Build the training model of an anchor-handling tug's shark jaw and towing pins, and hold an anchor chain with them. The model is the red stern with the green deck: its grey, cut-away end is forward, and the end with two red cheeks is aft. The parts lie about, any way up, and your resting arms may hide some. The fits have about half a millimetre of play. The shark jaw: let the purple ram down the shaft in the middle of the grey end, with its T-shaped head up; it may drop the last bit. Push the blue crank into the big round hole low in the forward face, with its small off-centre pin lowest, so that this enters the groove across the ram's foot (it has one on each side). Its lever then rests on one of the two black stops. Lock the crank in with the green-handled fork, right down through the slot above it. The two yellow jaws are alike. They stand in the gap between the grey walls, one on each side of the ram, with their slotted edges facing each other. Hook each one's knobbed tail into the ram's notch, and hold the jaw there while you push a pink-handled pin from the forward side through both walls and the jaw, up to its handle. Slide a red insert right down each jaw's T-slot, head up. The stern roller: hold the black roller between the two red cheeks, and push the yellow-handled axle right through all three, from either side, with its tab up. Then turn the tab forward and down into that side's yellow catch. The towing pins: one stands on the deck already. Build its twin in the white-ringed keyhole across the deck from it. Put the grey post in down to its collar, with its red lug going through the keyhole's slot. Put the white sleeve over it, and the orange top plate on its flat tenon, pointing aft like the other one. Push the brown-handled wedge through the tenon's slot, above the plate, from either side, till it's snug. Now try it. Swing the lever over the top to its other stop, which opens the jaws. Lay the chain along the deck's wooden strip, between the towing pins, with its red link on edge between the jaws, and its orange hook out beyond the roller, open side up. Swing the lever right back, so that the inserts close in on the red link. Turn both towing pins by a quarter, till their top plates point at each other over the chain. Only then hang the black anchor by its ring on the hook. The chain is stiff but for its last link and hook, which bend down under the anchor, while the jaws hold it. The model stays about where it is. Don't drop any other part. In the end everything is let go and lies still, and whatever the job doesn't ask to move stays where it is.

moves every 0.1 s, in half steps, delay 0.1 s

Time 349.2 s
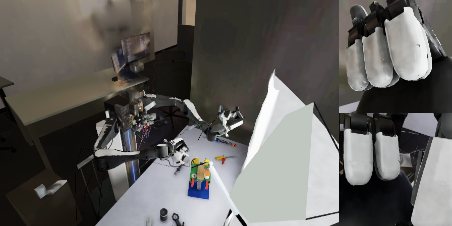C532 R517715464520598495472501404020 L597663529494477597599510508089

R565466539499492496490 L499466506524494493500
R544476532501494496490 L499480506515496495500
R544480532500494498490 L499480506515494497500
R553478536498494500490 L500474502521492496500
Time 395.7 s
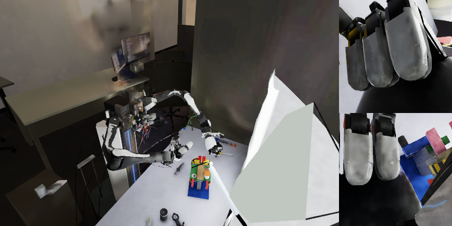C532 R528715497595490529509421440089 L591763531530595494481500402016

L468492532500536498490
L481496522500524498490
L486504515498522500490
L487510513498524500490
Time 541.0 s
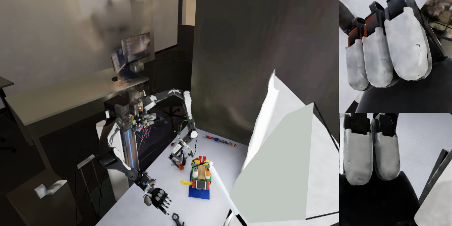C532 R482726395492474404416450520070 L518766501507599485410499456032

L509500506
L509498506
L509498506
L511498506
L507500506
L505500505
L503500503
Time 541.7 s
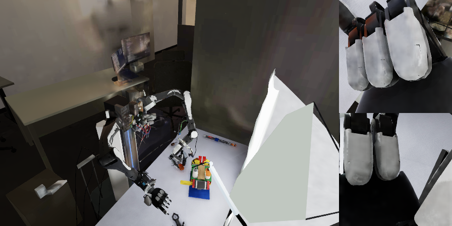C532 R482726395492474404416450520070 L518767501507599485410499456032

hold
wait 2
L500504500500498498490
L498508500500496498490
L498512502498494498490
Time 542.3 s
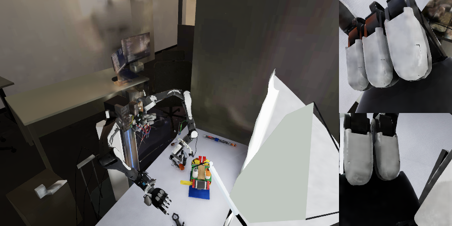C532 R482726395492474404416450520070 L519767502508599485411500455032

L496514501
L497514503
L498512500
L498508500
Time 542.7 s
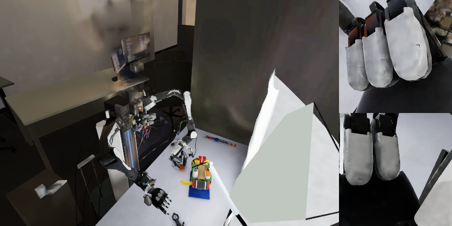C532 R482726395492474404416450520070 L520769502509598485412501453032

L498504500
hold
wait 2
L500502500500500500523
L500502500500498500523
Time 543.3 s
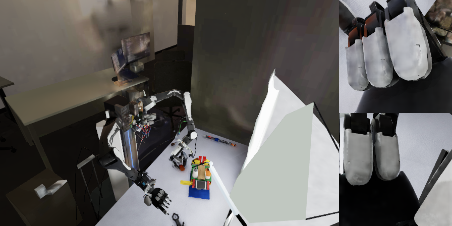C532 R482726395492474404416450520070 L519770502509598485412501453032

L500500500500500500519
L500500500500500500511
L500500500500500500507
L500500500500500500506
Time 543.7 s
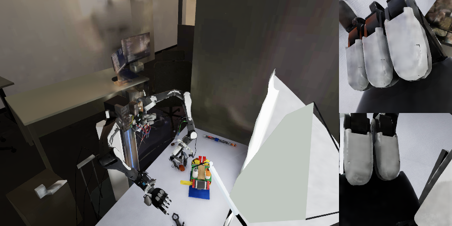C532 R482726395492474404416450520070 L520770502509598485412501452044

L500500500500500500505
L500500500500500500505
L500492500
L502484502
L501478504
L501472506
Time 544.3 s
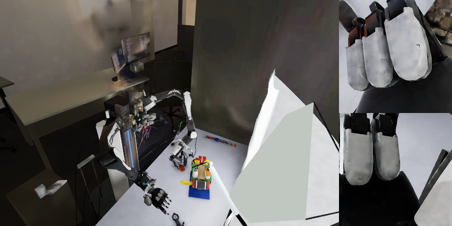C532 R482726395492474404416450520070 L520769502509598485412501452046

L498468508
L498464510
L501476506
L503488503
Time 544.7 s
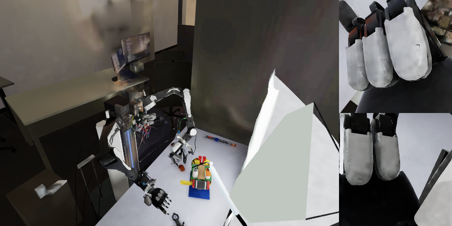C532 R482726395492474404416450520070 L519763504509598485412500453046

L504496501
hold
hold
R504500517509498498482 L499476506
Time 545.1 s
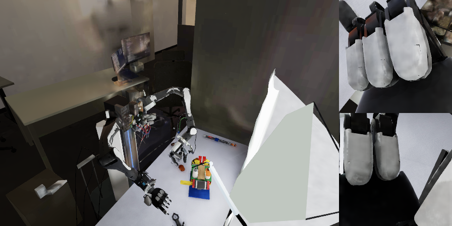C532 R482726395492474404416450520070 L519763504509598485412501452046

R511502535515496495482 L497454514
R512508556519494496488 L507438526
R512516568519492496495 L519432535
R507520569519492498500 L527434537
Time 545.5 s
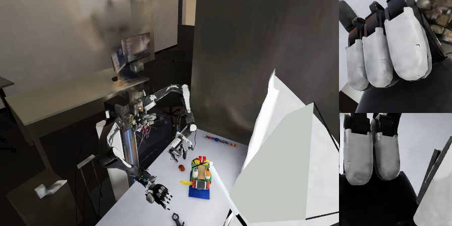C532 R483726401493482402414451515054 L518755507508599485412500453046

R508522574521490498500 L531436537
R510524576523488499500 L532436542
R511524578523486499500 L533436544
R507516553515490499500 L527458528
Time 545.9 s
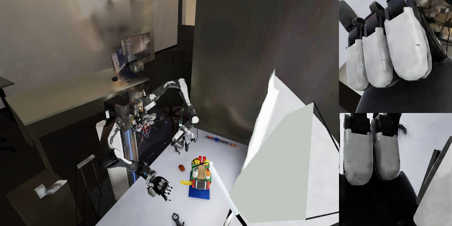C532 R485730414499495400413450503054 L523743514508599485412500453046

R511516552516490501500 L527460528
R515522561520486502500 L530452533501498496500
R519524570522484501500 L535442538
R523532573524482503500 L532446534
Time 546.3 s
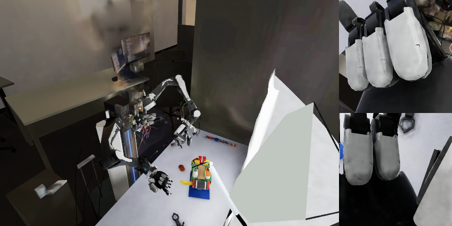C532 R487733424506506400414450492054 L527734520508599485412500453046

R529532572526482504500 L524456530
R529528564524484503500 L520464523
R533528563522484503500 L512480513
R538530562522486503500 L507492506
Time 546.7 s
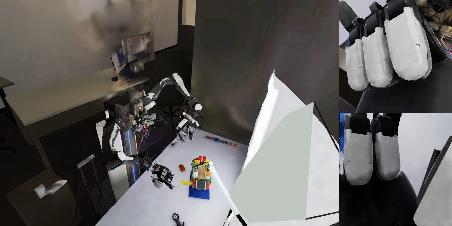C532 R492739436517521404417451475054 L530726525510598485412501452046

R538530562522486503500 L503500503
R540528562522488501500
R539526564522492501500
R541526566520492500500
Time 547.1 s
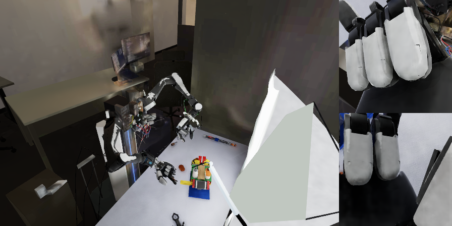C532 R499744447524535409420454461054 L531726525510598485412502452046

R539524572521494498500
R537524574521496498500
R537522576521496496500
R534520577521498496500
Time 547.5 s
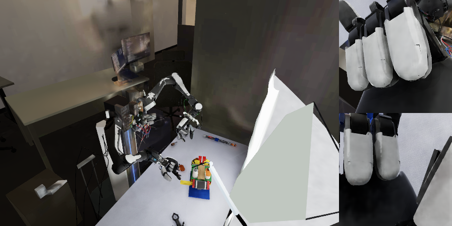C532 R506749459526547416421461454054 L531726525510598485413502452046

R530520578519500496500
R528518578519502496500
R525516581520504494500
R522514585518506492500
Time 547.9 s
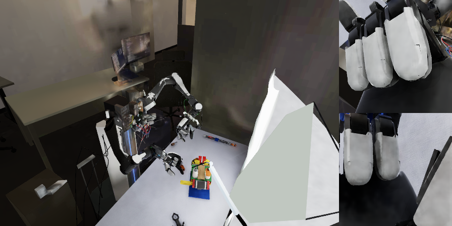C532 R511752472526557422419469451054 L531726525510598485413502452046

R522512587518504492500
R518514588520506492500
R516512587519506490500
R513510581517506489500
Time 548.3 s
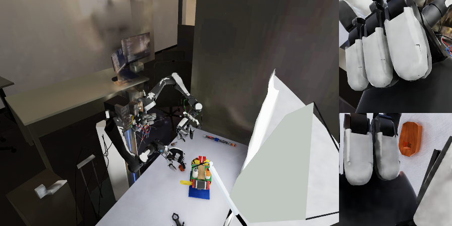C532 R514755486525565428414480453054 L531726525510598485413502452046

R508508559511504494500
R504508548511504494500
R501510543514504493500
R501510535510504494500
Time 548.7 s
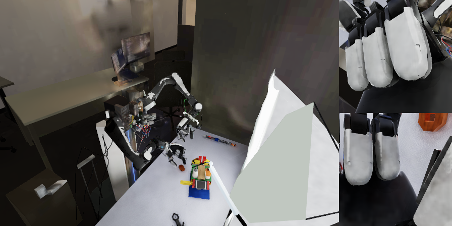C532 R516757497525570433412489455054 L531726525510598485413502452046

R499508533509502496500
R498510526509502498500
R499506522505502497500
R500506516
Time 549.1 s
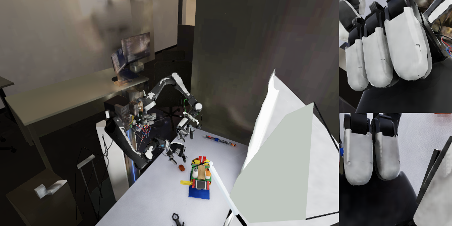C532 R516758501526573437410494456054 L531726525510598485413502452046

R499508514507500497500
R499512512511500496500
R500514510511498496500
R499510506507498497500
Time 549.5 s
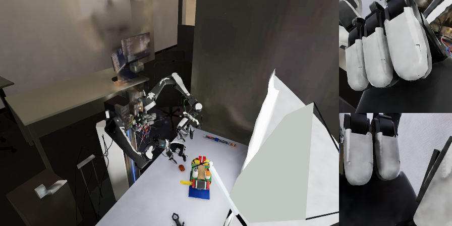C532 R517759504527576441410499457054 L531726525510598485413502452046

R498506502
hold
hold
hold
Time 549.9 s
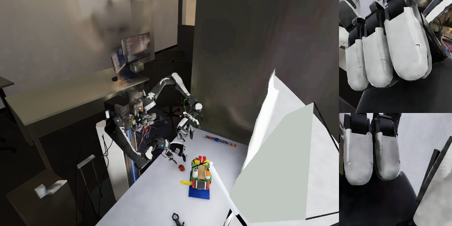C532 R516760505528577443410500456054 L531726525510598485413502452046

R503518497
R504530493
R503534488498502502500
R501524494
R502516498
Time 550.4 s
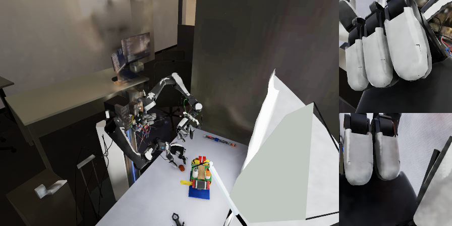C532 R517765503528577442410500457054 L531726525510598485413502452046

R504514501
R502518498
R500518498
R500512498
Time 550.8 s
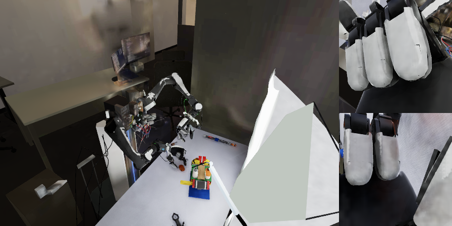C532 R518768502528577442410500457054 L531726525510598485413502452046

R500512498
R502512498
R500512498
R498512498500500502460
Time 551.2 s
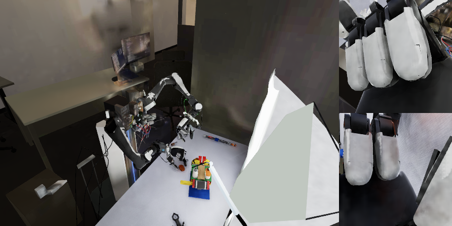C532 R518769502529576442410501457054 L531726525510598485413502452046

R498512500501500504460
R498510500501500504461
R498506500502500502471
R498506502502500502471
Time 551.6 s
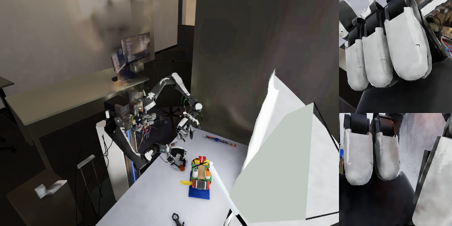C532 R518769502529576442410501457032 L531726525510598485413502452046

R498506502502500502471
R498506502
R498506500
R498506500
R498506500
R498504502
R498504502
R498504500
R498504500
R498504500
R498504502
R498504500
R498504500
R498504500
R498504500 L512494484497500495540
R498504500 L525490469494502490540
L541482452491502486537
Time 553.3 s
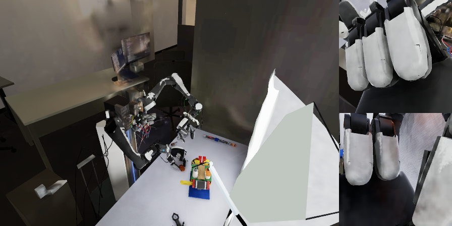C532 R518769502529576442410501457032 L531726525511598485412503452055

R498504500 L549478445491502484523
R498504500 L542478448489502483515
R498490498500502502490 L542478448489504483509
R498478498 L546478449492502482507
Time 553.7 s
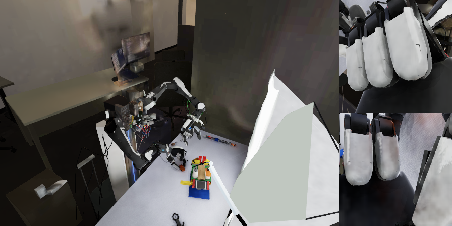C532 R518769502528576442410501457032 L541722515522595479413510452087

R498470498500504500490 L547476445492502482505
R504452499498508498490 L547476443492504482505
R514430501499510496490 L548476441490504481500
R521418507500508492490 L547478443490502481500
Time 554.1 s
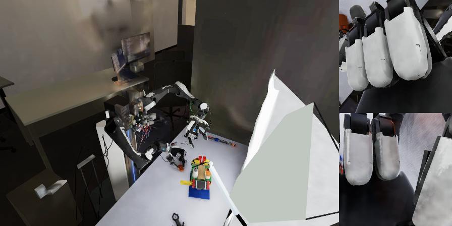C532 R516768502520579442408495461032 L550718506533591474414518453089

R531402509497506487490 L545478444491502484500
R532398505494506489490 L547476445492502482500
R532396505492506488490 L547476443492504482500
R535396499489504483490 L547476443492504482500
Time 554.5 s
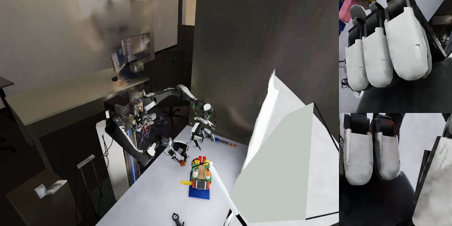C532 R520756503517579441406494465032 L560714496543585469416526453089

R537398492486504481490 L547476443492502482500
R533400489484504480490 L545476442491502484500
R534404477480506477490 L545476444491502484500
R534408468477506474490 L545478444493502484500
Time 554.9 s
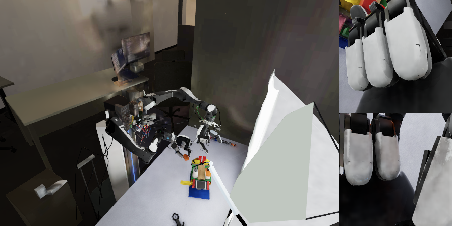C532 R526741501521573434405498468032 L569709487552577463418533452089

R531412462477506474490 L545478444494502482500
R521434470484506480490 L529484461494502489500
R519436459484508478490 L529484459494502489500
R521428449481508475490 L537480453493502486500
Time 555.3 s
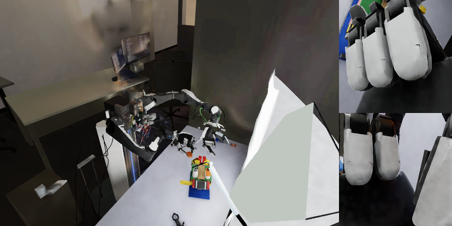C532 R530731497526563427405504469032 L577706478559570459421539452089

R523422440479510475490 L548476447491500484500
R521422433485512476490 L543476444493502484500
R515424430488512479490 L541478443493502484500
R513426431490512479490 L538480447493502484500
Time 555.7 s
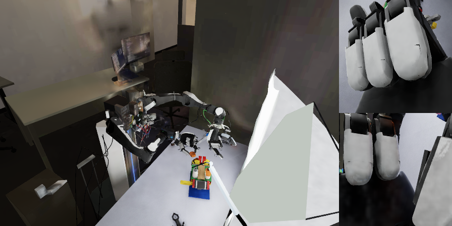C532 R534723487528555421404511473032 L586702470566560456426545451089

R507430430497514485490 L530484457496500489500
R504434427500516490490 L522486464498500491500
R502432425502518490490 L519486467496502491500
R501434422508520493490 L511492480
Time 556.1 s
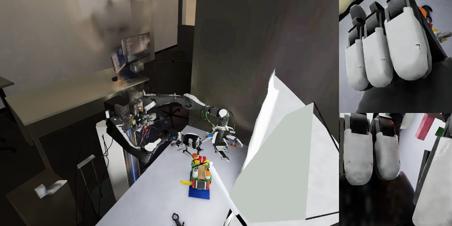C532 R536716476524554419403514480032 L592700464570554454429549450089

R497434421513522499490 L502496490
R497440432511520498490 L499498496
R496442436510520500490
R495450439512520503490
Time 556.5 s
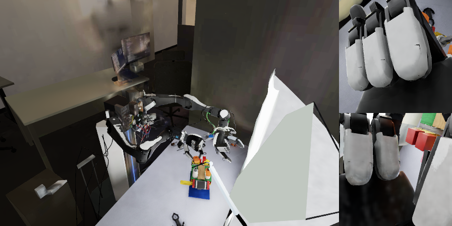C532 R535709462511564424401511495032 L593699461571552453430551450089

R497452450510518502490
R496456454508518502490
R497462458508516502490
R496464462508516502490
